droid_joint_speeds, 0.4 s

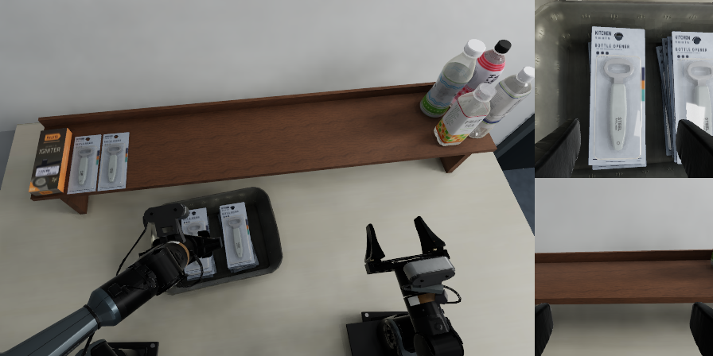R joints 4 2 0 2 4 0, 190 -290 242, 100 6 1, 6 -100 -3, 100. L joints -43 74 -44 24 46 -67, 230 141 160, 46 -7 -89, 5 -99 10, 66. Camera -3 9 902, 45 -7 -89, -11 -99 2

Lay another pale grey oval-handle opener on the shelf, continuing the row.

[0.00, 0.00, 0.00, 0.00, 0.00, 0.00, 0.00, 0.16, 0.37, 0.00, 0.05, -0.26, 0.03, 0.33]
